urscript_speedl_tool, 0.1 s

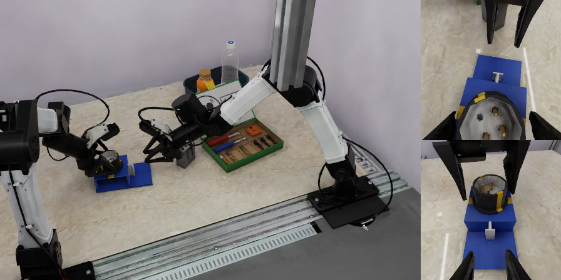R -186 834 925, -87 47 -17, -19 0 98, 36. L -295 832 901, 66 71 26, 37 -1 -93, 80. Camera 909, 0 64 77, 100 1 0

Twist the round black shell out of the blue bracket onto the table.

speedl(in_tool([0.000, 0.000, 0.000, 0.00, 0.00, 0.00]), a=5) # right
rq_move(157) # right
speedl(in_tool([-0.001, -0.005, 0.001, 0.02, 0.01, 0.02]), a=5) # left
rq_move(150) # left
